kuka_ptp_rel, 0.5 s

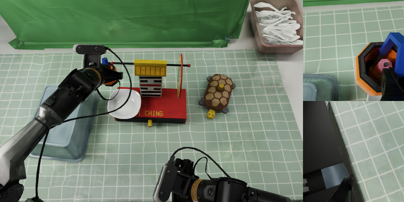R joints 74 56 -45 -1 47 2, 77 -54 202, 17 54 -82, 95 -30 0, 92. L joints -30 91 -82 27 46 -42, 422 142 245, 71 -3 -71, -4 -100 0, 9. Camera 6 -30 848, 45 2 -89, 2 -100 -2

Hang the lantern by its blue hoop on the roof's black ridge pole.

R: GRIP(93.2)
L: PTP_REL {A1 -0.70, A2 1.20, A3 -1.84, A4 0.12, A5 1.46, A6 -0.58}
L: GRIP(0.0)
